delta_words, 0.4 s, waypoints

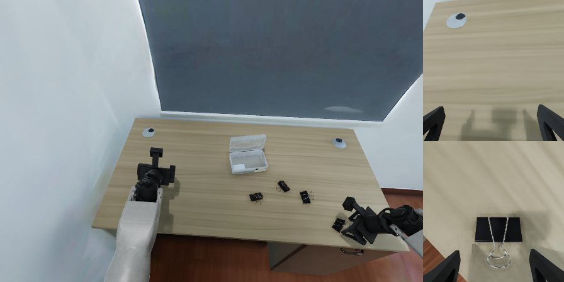R 507 796 245, -24 94 23, 71 1 70, 65. L -209 716 450, -6 60 80, 99 13 -2, 89. Base. Camera 841, 0 77 63, 100 0 0

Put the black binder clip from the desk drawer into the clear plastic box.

R left 3 down 15 away 5 tipaway 0 open 1 L tipaway 0 B500500500
